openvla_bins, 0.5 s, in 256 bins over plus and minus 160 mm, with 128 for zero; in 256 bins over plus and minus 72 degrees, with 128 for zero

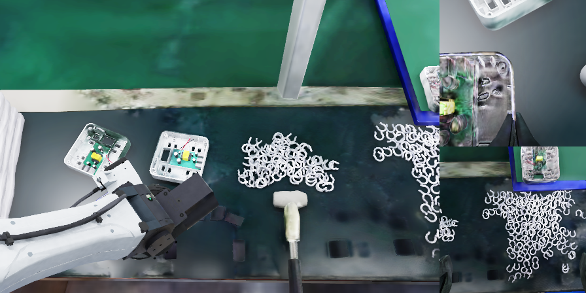R 379 -56 466, 4 -4 100, 100 1 -4, 98. L -152 110 718, -33 -6 94, 80 -55 24, 2. Camera 712, -2 -43 -90

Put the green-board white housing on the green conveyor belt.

128 128 128 128 128 128 255 127 121 112 128 127 128 0
